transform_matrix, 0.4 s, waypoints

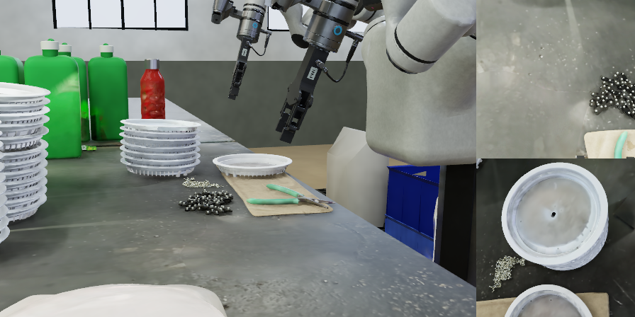R 299 -352 186, 29 21 -93, -10 -96 -25, 45. L 327 141 152, 32 -20 -93, -16 -97 16, 44. Camera 590 927 253, -23 -96 -18, -97 23 0
right matrix: 0.950 -0.105 0.294 0.299 -0.170 -0.963 0.208 -0.352 0.262 -0.247 -0.933 0.186; gripper: 0.045
left matrix: 0.934 -0.164 0.318 0.327 -0.103 -0.974 -0.202 0.141 0.342 0.156 -0.927 0.152; gripper: 0.044

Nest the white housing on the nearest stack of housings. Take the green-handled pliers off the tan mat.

right matrix: 0.958 -0.272 0.090 0.238 -0.285 -0.932 0.223 -0.322 0.023 -0.240 -0.971 0.131; gripper: 0.034
left matrix: 0.992 -0.129 0.006 0.260 -0.126 -0.979 -0.159 0.073 0.026 0.157 -0.987 0.135; gripper: 0.039
